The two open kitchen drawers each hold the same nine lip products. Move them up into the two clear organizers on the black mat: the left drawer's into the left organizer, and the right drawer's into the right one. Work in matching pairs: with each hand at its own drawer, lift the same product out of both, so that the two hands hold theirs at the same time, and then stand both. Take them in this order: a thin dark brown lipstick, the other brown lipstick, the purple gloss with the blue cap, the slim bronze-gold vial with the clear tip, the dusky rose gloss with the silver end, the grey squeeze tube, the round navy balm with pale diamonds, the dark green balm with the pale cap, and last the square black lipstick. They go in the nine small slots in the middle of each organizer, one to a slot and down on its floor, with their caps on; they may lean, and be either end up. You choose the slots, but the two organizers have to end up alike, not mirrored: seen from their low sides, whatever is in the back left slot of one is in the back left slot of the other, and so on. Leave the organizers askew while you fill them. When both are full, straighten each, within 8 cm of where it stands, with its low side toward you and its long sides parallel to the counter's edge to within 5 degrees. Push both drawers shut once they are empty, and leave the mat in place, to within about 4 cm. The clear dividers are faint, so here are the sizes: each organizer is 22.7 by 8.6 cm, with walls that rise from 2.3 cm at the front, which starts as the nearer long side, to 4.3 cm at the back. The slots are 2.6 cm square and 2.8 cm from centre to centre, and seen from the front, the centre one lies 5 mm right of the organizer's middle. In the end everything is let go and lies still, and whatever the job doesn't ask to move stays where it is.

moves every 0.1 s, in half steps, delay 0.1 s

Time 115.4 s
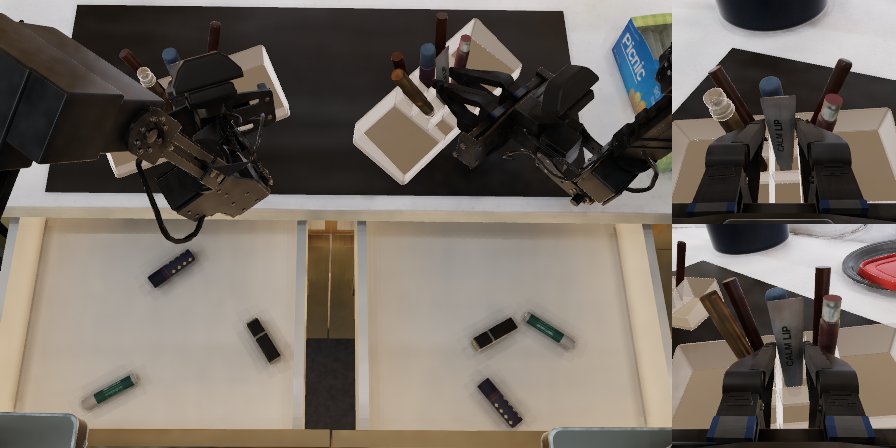C567 R536686381430514570571509570022 L461684376462538584592509538024

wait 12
R500502500500498500514 L500500500498500499514
R503502499500500500507 L500500500498500499506
hold
L499494502
L497494501
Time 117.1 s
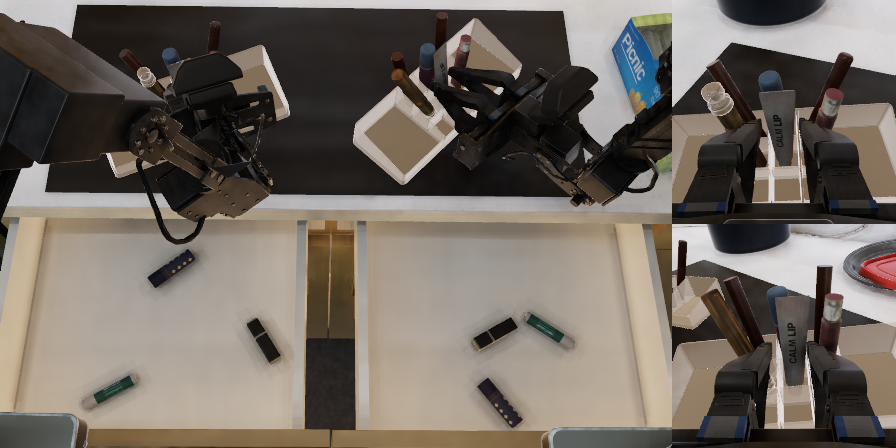C567 R536686381429514569571509570029 L461685375462539584592509538030

L499494502
L499494502
R511496489 L505492487
R521494478 L514490473
R540482462 L526474454
R554468454 L534464438
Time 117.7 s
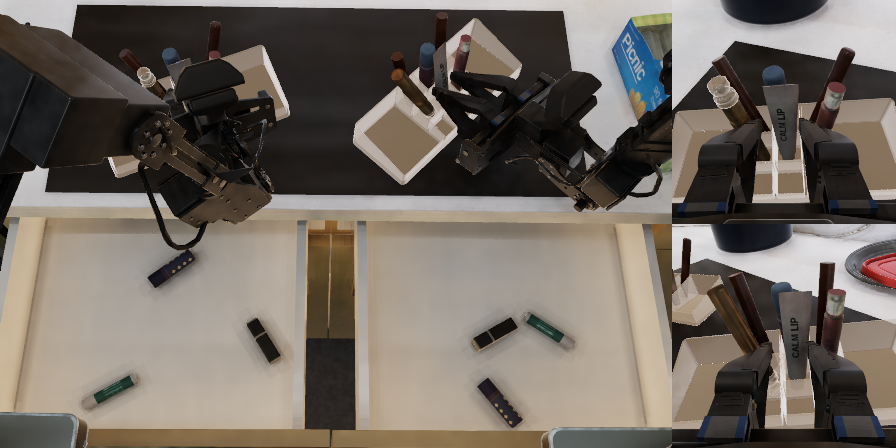C567 R537686378429514569570509571028 L461685373461539584592510538030

R544470446491502495500 L517478440502492484500
R525484439483502489500 L492498443501482468500
R513500432477502483517 L469514447500474461515
R508506428473500481517 L466518449500474461515
R508506428473502481510 L468518449500474461510
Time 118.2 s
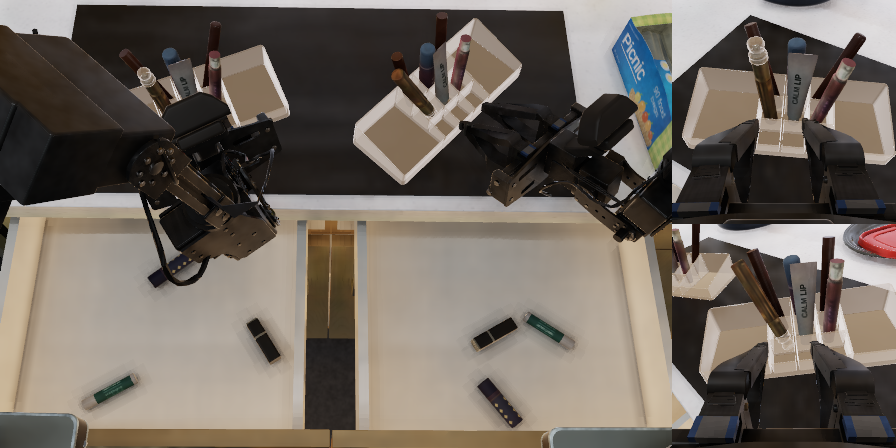C567 R544685365431527568572512568039 L462684360461545580588493547039

R514508430473502481500 L470518450498474461500
R513510428473502481500 L471520448498474461500
R513512426473504481500 L469522447497474463500
R515514427473504481500 L468522449497474463500
R512514425473502481500 L467522451497474463500
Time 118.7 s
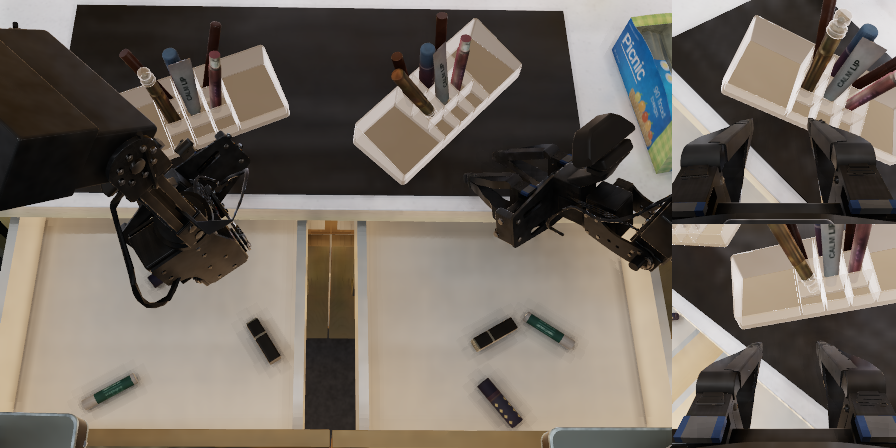C567 R546688352437547562574515565045 L457688350461556573573470562045

R512516425472502483500 L465524450495474464500
R512518425472502483500 L467524451495474464500
R508518424472500483500 L469526452495472464500
R506520423471500480500 L471528453495472464500
R508522424471500480500 L473528453494472466500
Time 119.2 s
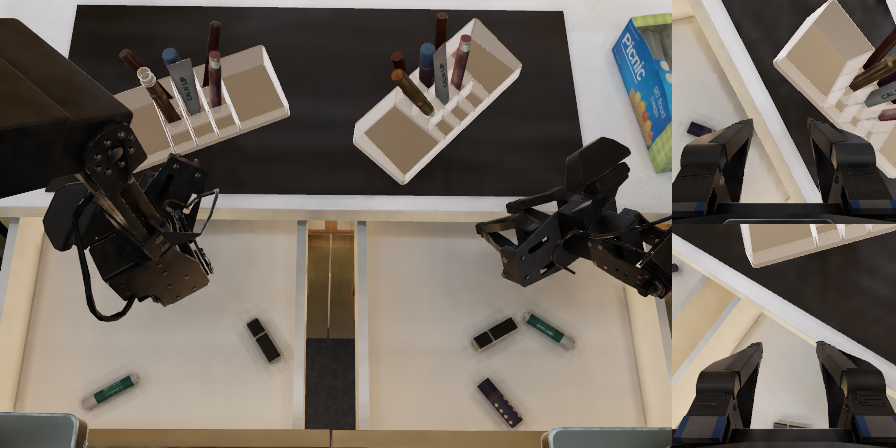C567 R549693338446566552578518560045 L452693341466568565546452574045

R506524423470500482500 L474528456494472466500
R509524426470500482500 L474530456492472465500
R508526428470500482500 L474534456491472467500
R508528428470500482500 L473538460491470469500
R510530429470500482500 L475540460491470469500
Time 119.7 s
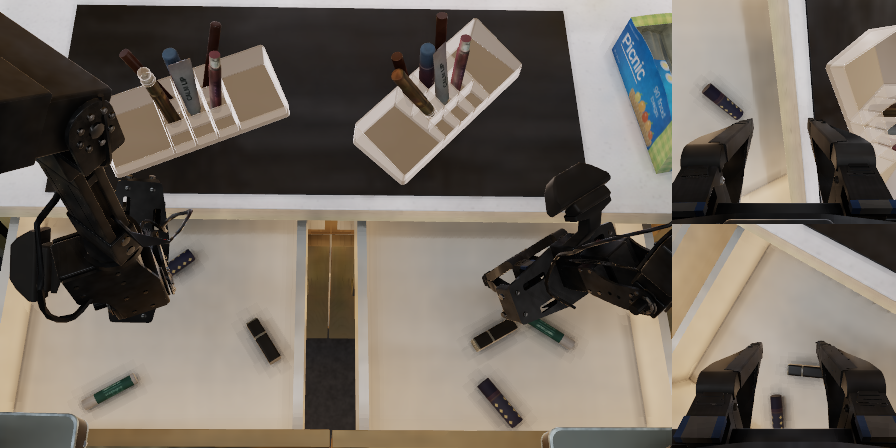C567 R552700322458583535582518555045 L449698333475578557509443582045

R510532429470500482500 L477544459489470468500
R511536427469500482500 L479544460488472470500
R509540426469500482500 L480546462488472470500
R509540426469500482500 L481548465486470469500
R509542431469500482500 L484550470486470469500
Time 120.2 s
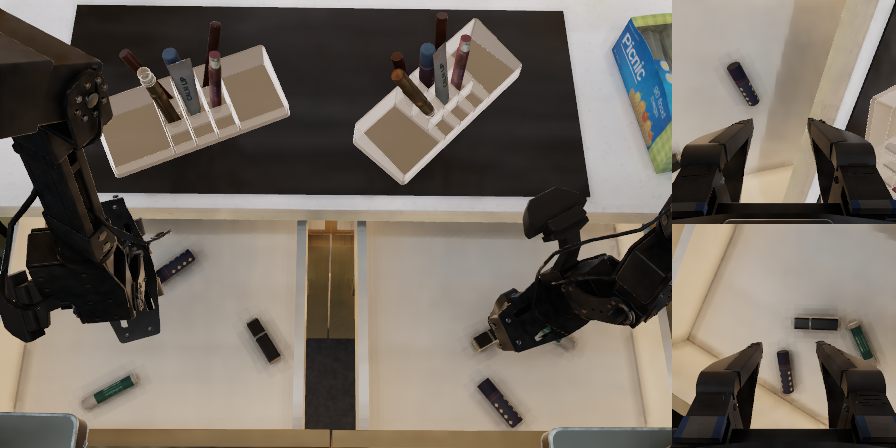C567 R554707311470593519585517550045 L447706329486586550474448582045

R509544437469500482500 L484552475488470470500
R510546446471500480500 L488554480489470468500
R508546452473500481500 L492552486490472470500
R505532464479500488500 L492538488491482479500
R506530468483500489500 L495534492491484484500
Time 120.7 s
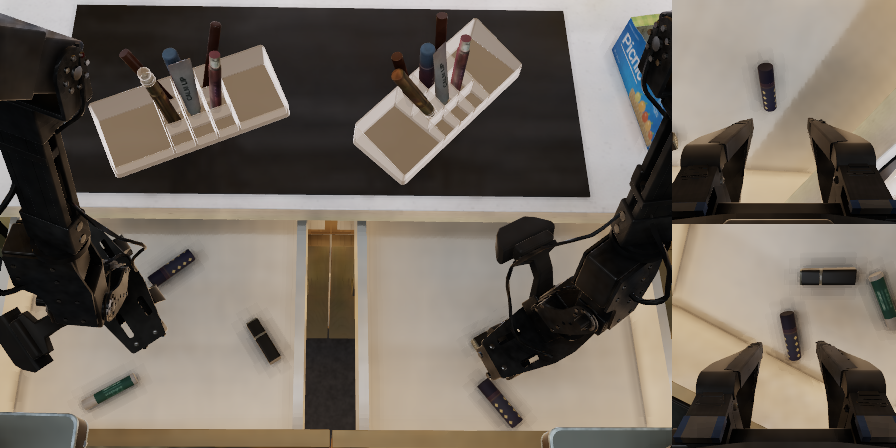C567 R556716301482598501587515547045 L446716326498590543445463575045

R504530474485500490500 L495532496493484485500
R502528473485500490500 L495532496493484485500
R503524475486500491500 L492530493492486486500
R504516478488500491500 L490522492495490492500
R503514482490500494500 L492520493494490493500
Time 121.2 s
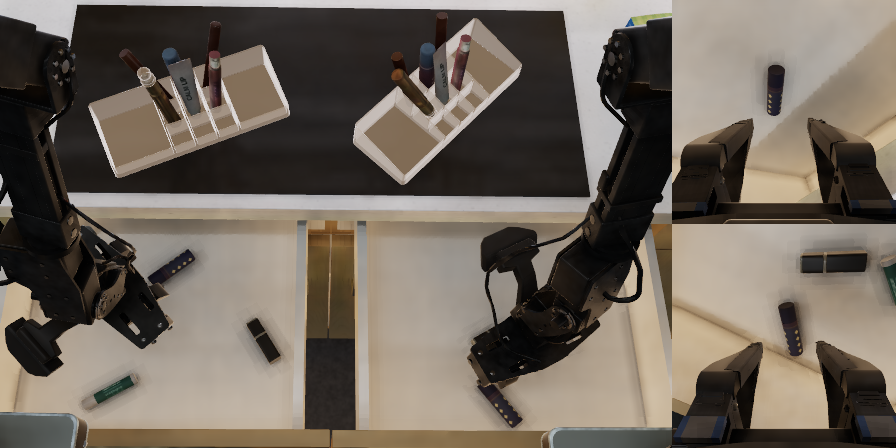C567 R556722299489599493588513545045 L446721328505591541434472570045

R503516482490500494500 L495522492494490493500
R503518482490498494500 L494524493495490492500
R503518482490498492500 L492524493495490492500
R502512484491498495500 L492518493494492493500
R502506484493498495500 L491512490494494498500
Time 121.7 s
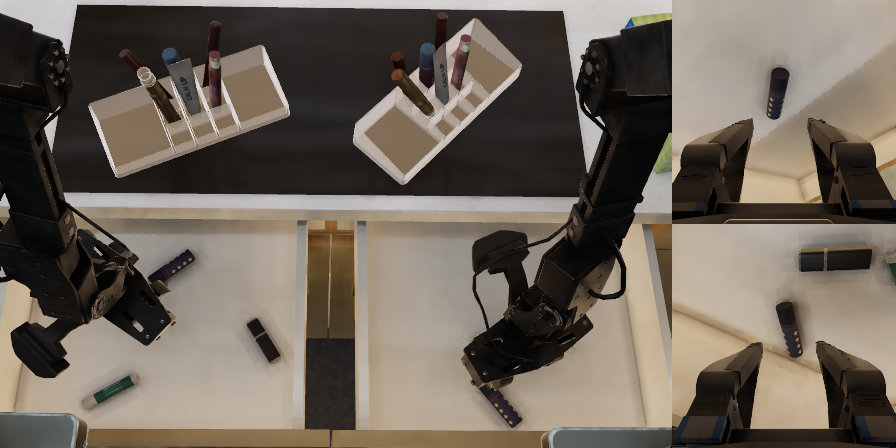C567 R556726298492599489589512544045 L447724329509591540429478566045

R504502484 L494508489496496500500
R502502484 L494508487
R504502484 L493508485496498500500
R504502484 L493508485496498500500
R502500488 L493506491
